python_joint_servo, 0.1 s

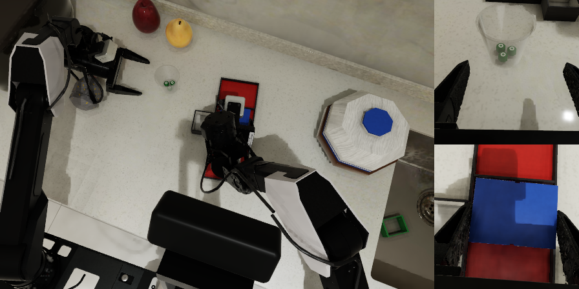R joints 50 139 -89 -20 -39 17, 431 43 49, 75 11 -66, 15 -99 0, 76. L joints 17 154 -136 73 -76 109, 468 304 54, 17 -93 -31, -98 -18 1, 87. Camera 156 0 781, 27 8 -96, 32 -95 1
right.servo_j([0.878, 2.425, -1.561, -0.354, -0.684, 0.292])
right.gripper.move(0.076)
left.servo_j([0.292, 2.688, -2.372, 1.268, -1.321, 1.908])
left.gripper.move(0.087)

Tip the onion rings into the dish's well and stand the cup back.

right.servo_j([0.882, 2.411, -1.567, -0.330, -0.687, 0.294])
right.gripper.move(0.062)
left.gripper.move(0.088)
